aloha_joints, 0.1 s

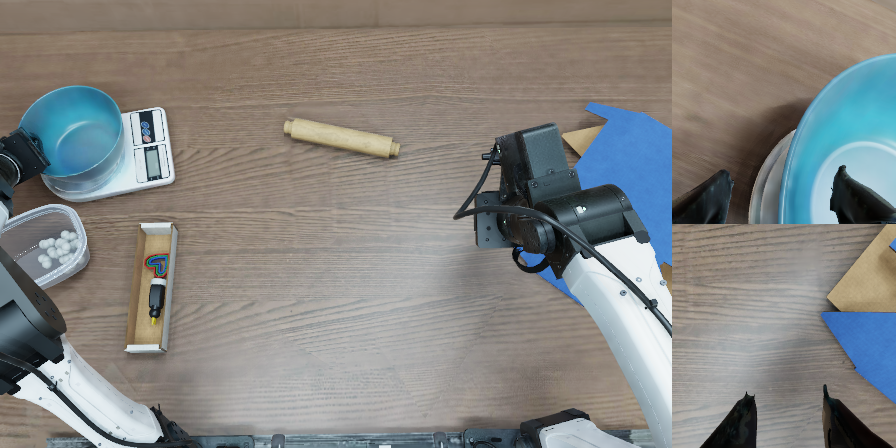R joints 15 77 67 -58 6 13, 300 -195 193, 40 0 -92, 0 -100 0, 29. L joints 36 121 81 -4 18 1, 479 529 94, 74 14 -65, 36 -91 21, 44. Camera 26 22 900, 36 0 -93, -2 -100 -1
[0.629, 2.115, 1.417, -0.069, 0.323, 0.014, 0.48, 0.270, 1.341, 1.169, -1.004, 0.113, 0.220, 0.32]

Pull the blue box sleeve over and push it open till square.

[0.636, 2.099, 1.428, -0.074, 0.320, 0.015, 0.48, 0.159, 1.316, 1.130, -0.990, 0.081, 0.169, 0.32]
